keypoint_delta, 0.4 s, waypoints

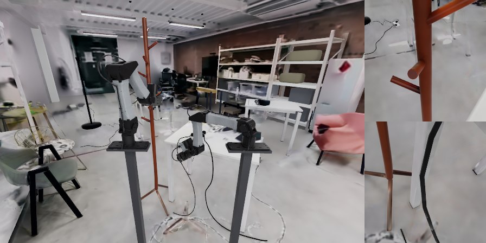R 2 695 1114, -38 61 70, 81 -14 57, 94. L -226 253 1147, -23 23 95, 97 1 23, 98. Camera 1407, 0 34 94, 100 0 0

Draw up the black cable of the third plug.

R477531534505499503496500497 L500500500
